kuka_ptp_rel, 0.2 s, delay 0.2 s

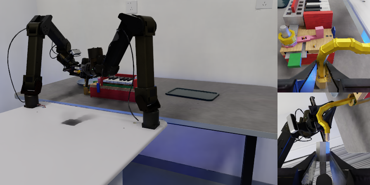R joints 76 94 37 49 17 106, 168 126 171, 51 85 -15, -30 2 -95, 20. L joints 10 106 69 -73 56 115, 289 208 108, -6 -85 -52, -100 7 0, 13. Camera -817 -631 371, 88 40 -26, 41 -91 -1

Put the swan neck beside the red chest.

R: PTP_REL {A1 0.82, A2 2.19, A3 2.31, A4 -0.13, A5 1.05, A6 0.19}
R: GRIP(8.8)
L: PTP_REL {A1 -0.03, A2 0.02, A3 0.05, A4 -0.02, A5 -0.03, A6 0.00}
L: GRIP(0.0)
